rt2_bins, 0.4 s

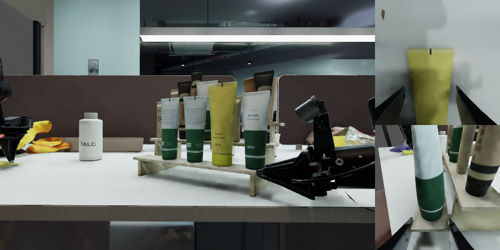R 317 -134 39, 54 83 -17, 84 -55 -1, 49. L 513 495 25, 25 0 -97, -1 -100 0, 63. Camera -38 -5 116, 100 2 0, 2 -100 0

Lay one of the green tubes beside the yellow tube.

0 128 128 128 128 128 128 134 125 119 150 128 122 126 73
